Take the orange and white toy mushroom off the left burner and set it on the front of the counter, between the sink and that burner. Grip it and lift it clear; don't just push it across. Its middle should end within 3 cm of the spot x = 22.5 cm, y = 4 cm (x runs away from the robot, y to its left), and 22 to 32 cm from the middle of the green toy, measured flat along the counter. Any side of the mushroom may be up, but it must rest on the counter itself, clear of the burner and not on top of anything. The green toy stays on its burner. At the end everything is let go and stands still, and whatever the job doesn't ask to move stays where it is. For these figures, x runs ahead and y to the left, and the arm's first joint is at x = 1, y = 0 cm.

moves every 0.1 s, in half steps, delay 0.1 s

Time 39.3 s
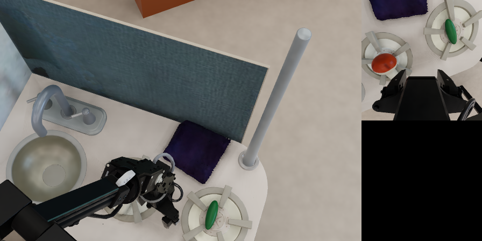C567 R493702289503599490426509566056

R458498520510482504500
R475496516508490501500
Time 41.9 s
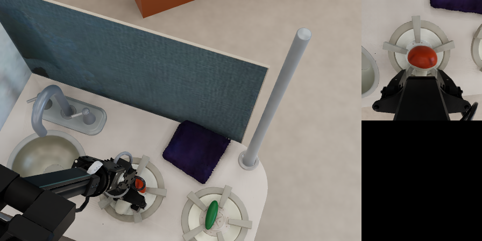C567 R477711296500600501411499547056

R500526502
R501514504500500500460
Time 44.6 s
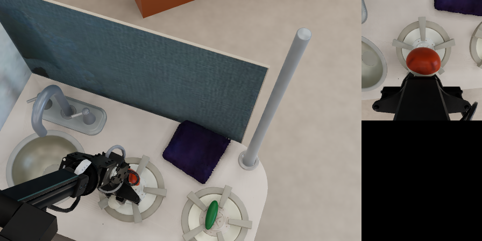C567 R472705296499600500410499544023

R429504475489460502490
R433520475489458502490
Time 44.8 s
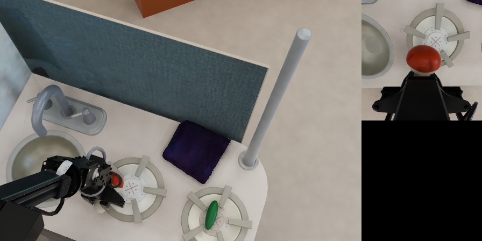C567 R465706293498600496406499533014

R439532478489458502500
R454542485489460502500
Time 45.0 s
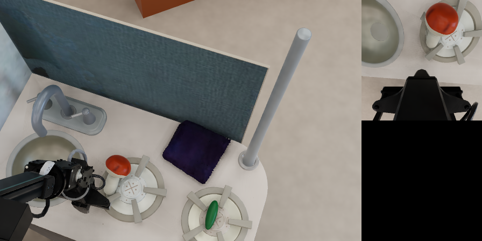C567 R459707291498600492402499521000

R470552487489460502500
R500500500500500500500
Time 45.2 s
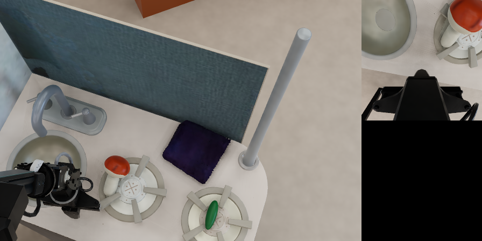C567 R454711289498599487400499508000

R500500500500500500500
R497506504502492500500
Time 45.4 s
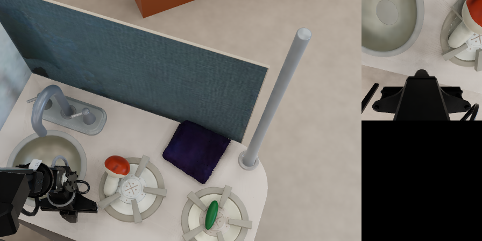C567 R454712289498599486400499505000

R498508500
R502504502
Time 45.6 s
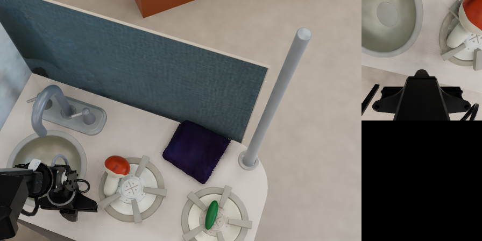C567 R454712289498599486400499505000

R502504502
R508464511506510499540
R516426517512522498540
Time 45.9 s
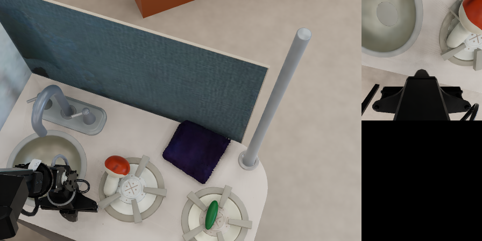C567 R454712289498599486400499505000

R533430536517526497540
R541456545515526496526
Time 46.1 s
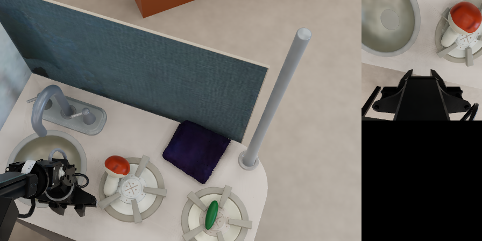C567 R454706290499599489400500507031

R542474541509524497512
R536492540508520499500
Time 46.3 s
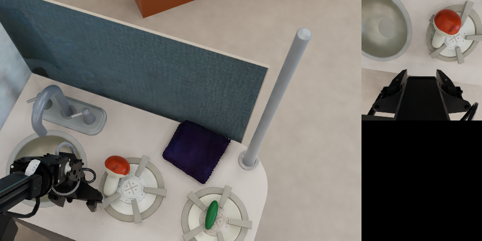C567 R458701292499600492401500516053

R531506533508516499500
R524510526506514499500
